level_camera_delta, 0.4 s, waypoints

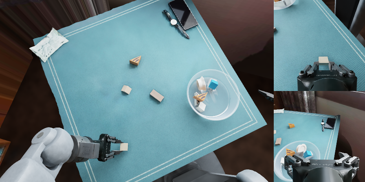R 456 580 173, -54 58 61, 77 4 64, 102. L -57 728 -57, 56 83 -5, -6 -2 -100, 28. Camera 764, 0 97 23, 100 -1 0

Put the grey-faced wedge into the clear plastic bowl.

L596450542502501497489
